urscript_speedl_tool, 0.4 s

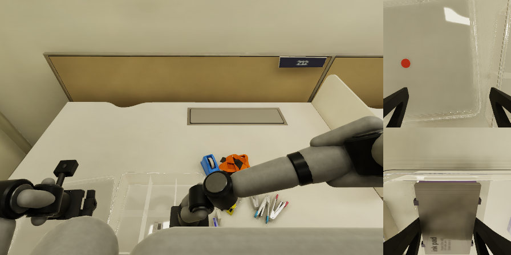R -6 614 182, 1 100 -6, -100 1 1, 55. L -322 535 224, -3 94 35, 100 1 7, 89. Base. Camera 653, 0 70 71, 100 0 0

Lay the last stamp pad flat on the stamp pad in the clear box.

speedl(in_tool([0.007, 0.004, 0.026, -0.02, -0.14, 0.01]), a=5) # right
rq_move(127) # right
speedl(in_tool([0.000, 0.000, 0.000, 0.00, 0.00, 0.00]), a=5) # left
rq_move(2) # left
set_base([0.000, 0.000, 0.000])
